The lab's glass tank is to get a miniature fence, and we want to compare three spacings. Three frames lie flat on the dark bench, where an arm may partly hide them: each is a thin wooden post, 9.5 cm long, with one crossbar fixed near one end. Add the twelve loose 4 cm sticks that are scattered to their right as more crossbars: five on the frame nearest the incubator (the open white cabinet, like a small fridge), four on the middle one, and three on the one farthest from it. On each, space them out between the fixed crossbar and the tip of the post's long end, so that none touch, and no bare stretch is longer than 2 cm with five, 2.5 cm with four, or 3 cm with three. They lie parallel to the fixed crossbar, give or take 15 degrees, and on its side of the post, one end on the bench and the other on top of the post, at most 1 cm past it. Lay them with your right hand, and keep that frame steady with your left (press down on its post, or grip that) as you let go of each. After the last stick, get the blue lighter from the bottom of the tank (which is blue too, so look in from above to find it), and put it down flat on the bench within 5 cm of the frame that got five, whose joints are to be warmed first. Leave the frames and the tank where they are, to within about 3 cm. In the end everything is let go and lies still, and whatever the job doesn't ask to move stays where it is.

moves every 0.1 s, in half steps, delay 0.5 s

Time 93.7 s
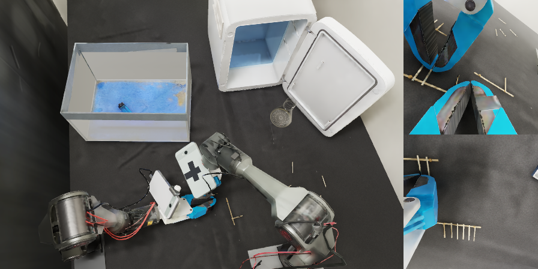C569 R510738300495600497462501592001 L512735283584546528550454426000

hold
R502500499500498500514
R502500499500498500508
hold
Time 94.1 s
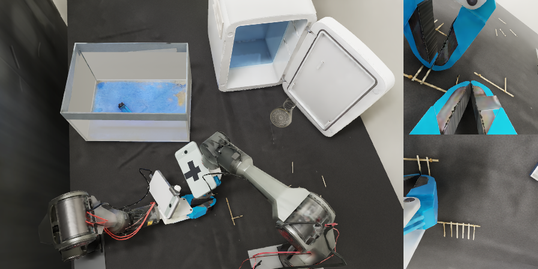C569 R510738300495600497462501592001 L512735283584546528550454426000

hold
hold
hold
hold
R500498500
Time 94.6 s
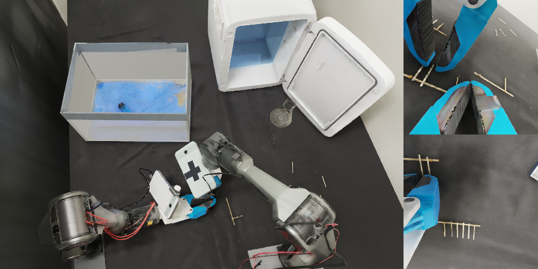C569 R510737300495600497462501592007 L512735283584546528550454426000

R498492501501500502500
R509484506504504502500
R520478511505508504500
R539480514504498502507
R556488519504488499507
R571492521505476497500
R578492520504468495500
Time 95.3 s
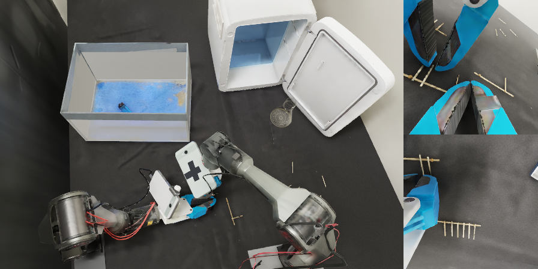C569 R510736300495600497462500592007 L512735283584546528550454426000

R585492523505466494500
R589492525505464494500
R589494525505464494500
R589496525505462494500
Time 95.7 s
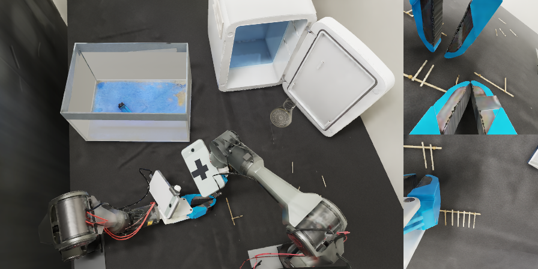C569 R517733302493600499458498591013 L512735283584546528550454426000

R589498522505462494500
R591498524505462494500
R589500525505462494500
R587500526505462494500
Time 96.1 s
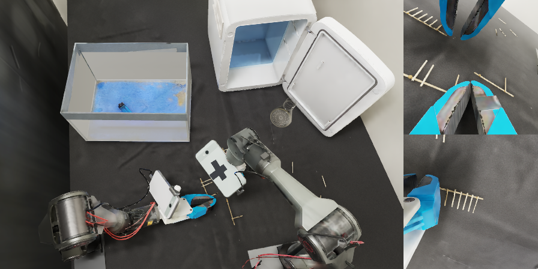C569 R531732305495600501439497579013 L512735283584546528550454426000

R587502526504462492500
R587502529504462492500
R587504529504462495500
R587506529504462495500
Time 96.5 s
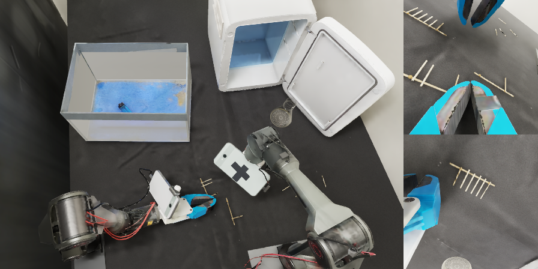C569 R544731308497600501424497565013 L512735283584546528550454426000

R588506531502462496500
R586508532504462495500
R582510533502464496500
R574512531502468496500
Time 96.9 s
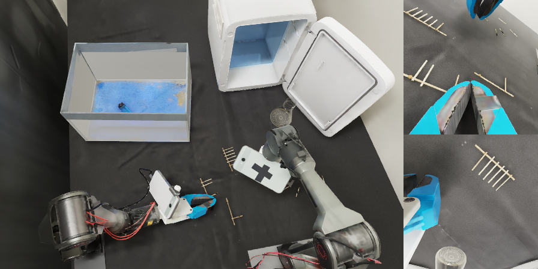C569 R556731311499600501413498550013 L512735283584546528550454426000

R563512526500474497500
R552508529503478498500
R545506529503482498500
R539504531505486497500
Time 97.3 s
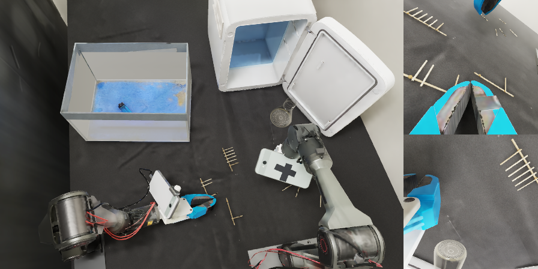C569 R570732313499600499404499529013 L512735283584546528550454426000

R535504529505488497500
R531502527506490498500
R526502526506494498500
R519506523506496498500
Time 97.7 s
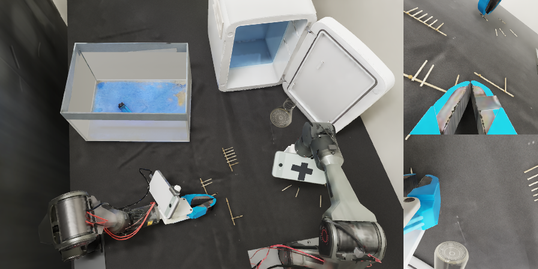C569 R576734314499600498402499519013 L512735283584546528550454426000

R513512522
R511516522
R510516517
R509512513
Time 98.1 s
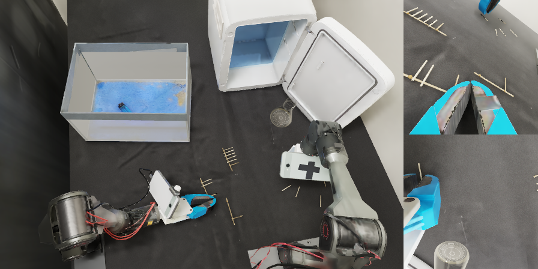C569 R580735315499600497401499513013 L512735283584546528550454426000

R511508512
R511506512
R510508510
R508506511
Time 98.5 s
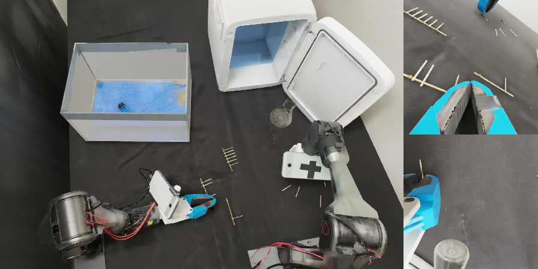C569 R580736316499600499401499512013 L512735283584546528550454426000

R507506510
R506504505
R504502502
hold
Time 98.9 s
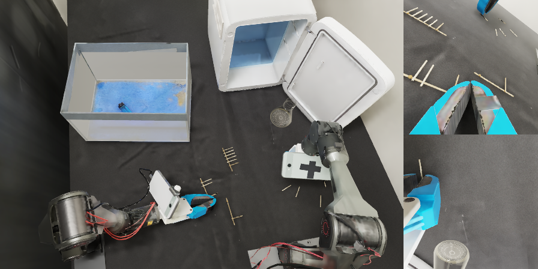C569 R581736317499600499401499512013 L512735283584546528550454426000

hold
hold
hold
R500506500
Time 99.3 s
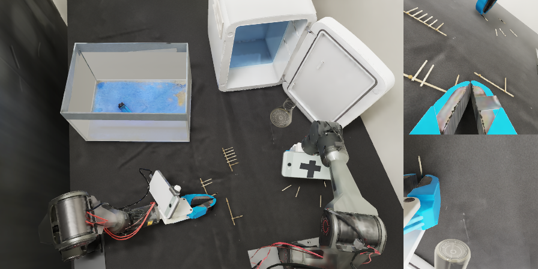C569 R581737318500600500401500512013 L512735283584546528550454426000

R500512500
R500516500
R500516500
R500510500
R500508500
R500508500
R500508500
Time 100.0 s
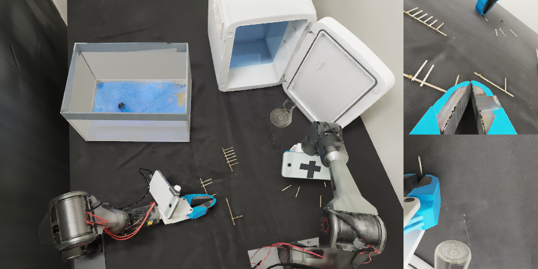C569 R582738317500600500401500512013 L512735283584546528550454426000

R500508500
R500508500
R500508500
R500508500
R500508500
R500508500
R500508500
R500508500
R500508500
R500508500500500500486
R500508500500500500486
R500506500
R500504500
R500504500
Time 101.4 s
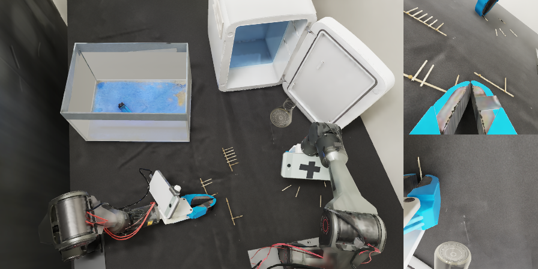C569 R582739317500600500401500512007 L512735283584546528550454426000

R500504500
R500492500
R500480500
R480476492500510500500
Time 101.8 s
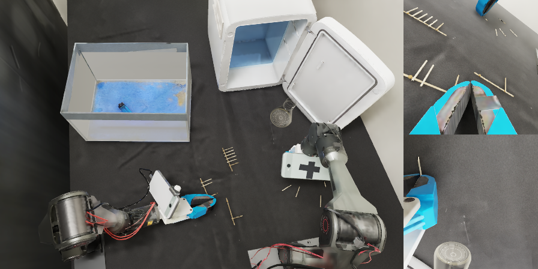C569 R582739318500600501401500512001 L512735283584546528550454426000

R460474489500518500500
R437470484502528499500
R421468475502532499500
R416470469501536502500
R417472466501538502500
R417472466501540502500
R414474465500540503500
R413474464500540503500
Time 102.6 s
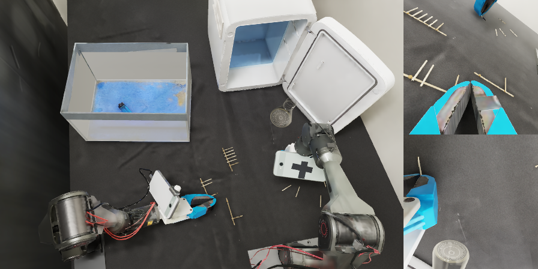C569 R572737316501600502403500525001 L512735283584546528550454426000

R414474465500538503500
R412474469499538506500
R412474472500540507500
R410476470497540507500
